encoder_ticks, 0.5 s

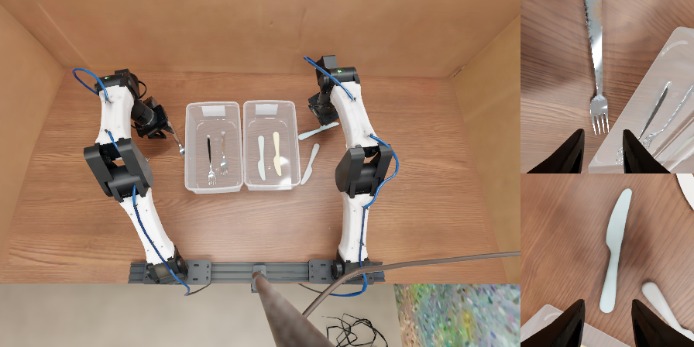R joints 9 140 134 -77 7 65, 499 -205 107, 13 -11 -98, -85 -53 -6, 37. L joints 16 137 123 -82 19 -11, 437 314 90, -2 -35 -94, 46 -84 30, 29. Camera 26 37 899, 32 -4 -95, 0 -100 4
2146,3637,3568,1171,2128,2792,37,2228,3610,3445,1109,2264,1928,29

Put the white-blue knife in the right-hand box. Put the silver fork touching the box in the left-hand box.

2141,3702,3611,1153,2126,2841,38,2237,3640,3456,1126,2278,1927,30
